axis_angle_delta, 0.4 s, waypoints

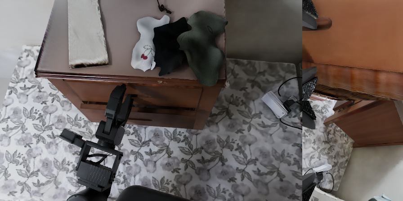R 261 -430 412, 73 34 -59, 40 -92 -4, 82. L 433 116 394, 94 -31 9, -9 3 100, 73. Camera 149 -6 1051, 35 8 -93, 2 -100 -7

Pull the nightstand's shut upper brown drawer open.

left position: -5.3 0.4 1.0; rotation: -0.25 -0.96 -0.11 1.4; gripper: 7.1
